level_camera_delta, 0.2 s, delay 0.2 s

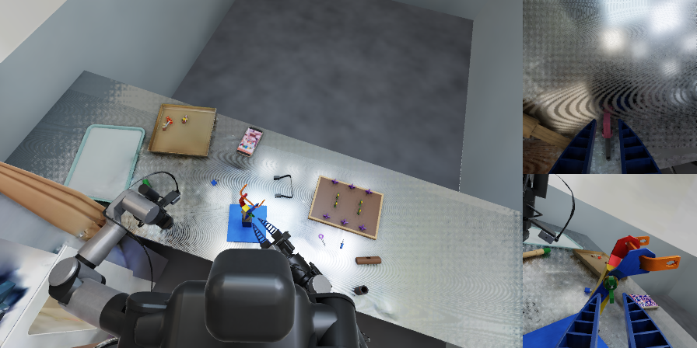R 7 997 282, -64 -4 77, 71 -43 56, 23. L -366 1168 339, 8 99 10, 82 -1 -57, 23. Camera 1193, 2 90 43, 100 -2 0

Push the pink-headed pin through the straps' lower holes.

R500500500500500500499 L501505501500500500499
